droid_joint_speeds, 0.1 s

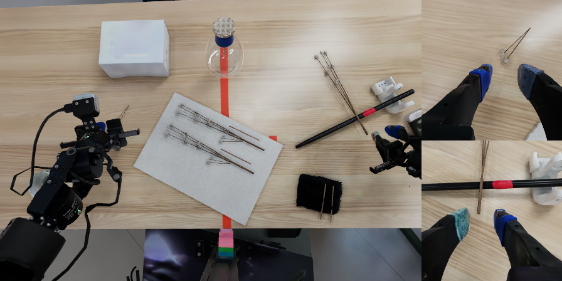R joints -5 55 -15 61 39 32 -3, 286 -335 74, 65 27 -72, 39 -92 1, 23. L joints -11 -42 35 76 -56 22 26, 325 268 47, 58 10 -81, 16 -99 0, 27. Camera 146 -4 701, 20 5 -98, -1 -100 -6

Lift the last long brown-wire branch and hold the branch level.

[0.10, -0.01, -0.04, -0.12, -0.04, 0.06, 0.00, 0.74, 0.00, 0.00, 0.00, 0.00, 0.00, 0.00, 0.00, 0.69]
